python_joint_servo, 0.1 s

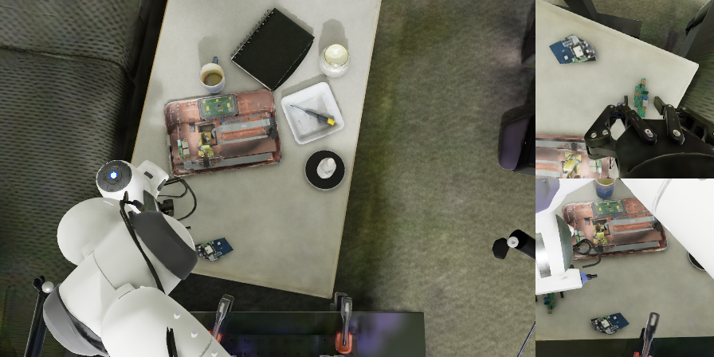R joints 42 80 -2 -93 26 165 6, 381 307 10, -17 -3 -99, -15 99 -1, 60. Camera 265 20 1470, 15 0 -99, 0 -100 0
arm.servo_j([0.736, 1.393, -0.043, -1.626, 0.446, 2.879, 0.111])
arm.gripper.move(0.060)

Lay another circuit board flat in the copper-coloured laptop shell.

arm.servo_j([0.732, 1.386, -0.040, -1.631, 0.444, 2.870, 0.109])
arm.gripper.move(0.020)
